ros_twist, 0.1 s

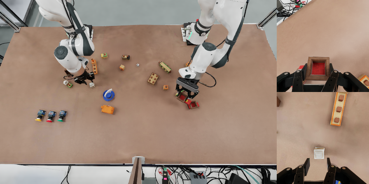R 442 -364 74, 1 0 -100, -40 92 -1, 46. L 581 302 125, 47 -16 -86, -59 -78 -18, 55. Camera 826 28 928, -33 -2 -94, 0 100 -2

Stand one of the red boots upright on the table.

right_twist: {linear: {x: 0.000, y: 0.000, z: 0.000}, angular: {x: 0.00, y: 0.00, z: 0.00}}
right_gripper: {position: 0.046}
left_twist: {linear: {x: 0.069, y: -0.078, z: -0.069}, angular: {x: -0.49, y: -0.26, z: 0.17}}
left_gripper: {position: 0.014}
